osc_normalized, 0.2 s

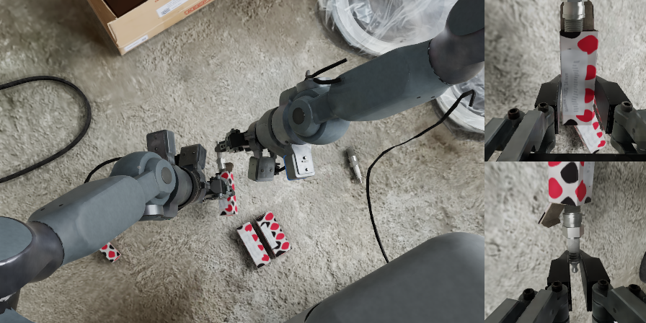R 399 -10 53, 26 52 -82, 23 79 57, 10. L 318 23 51, -16 -39 -91, -33 -84 42, 27. Camera 140 84 1476, 15 -8 -99, -48 -88 0

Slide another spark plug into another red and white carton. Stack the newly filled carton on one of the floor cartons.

[-0.023, 0.011, 0.000, 0.000, 0.000, 0.000, 1.00, 0.000, 0.000, 0.000, 0.000, 0.000, 0.000, 0.55]
